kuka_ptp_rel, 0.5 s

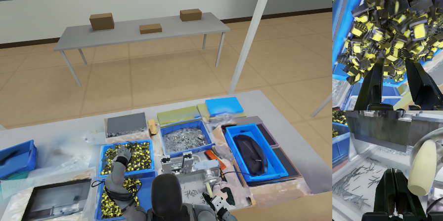R joints 48 -19 -20 -26 31 -23 57, 118 -193 121, 82 53 -21, 55 -84 0, 0. L joints -133 57 -138 23 106 -41 41, 367 233 156, 29 3 -96, 78 57 26, 28. Camera -120 5 1100, 67 -3 -74, -8 -100 -3

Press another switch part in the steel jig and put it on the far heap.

L: PTP_REL {A1 -6.47, A2 11.19, A3 6.88, A4 -33.00, A5 -51.23, A6 -15.05, A7 -66.58}
L: GRIP(35.0)
